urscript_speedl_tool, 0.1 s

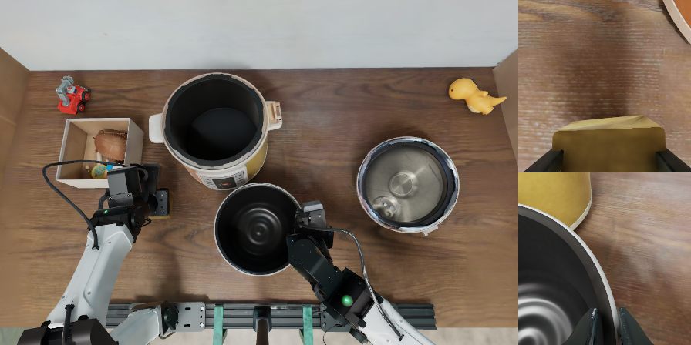R 95 710 95, -15 58 80, 98 1 18, 14. L -286 786 156, -1 92 39, 100 0 1, 46. Camera 858, -1 96 27, 100 1 0

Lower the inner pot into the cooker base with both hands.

speedl(in_tool([0.000, 0.000, 0.000, 0.00, 0.00, 0.00]), a=5) # right
rq_move(243) # right
speedl(in_tool([-0.033, -0.009, 0.073, 0.06, -0.09, -0.01]), a=5) # left
rq_move(156) # left
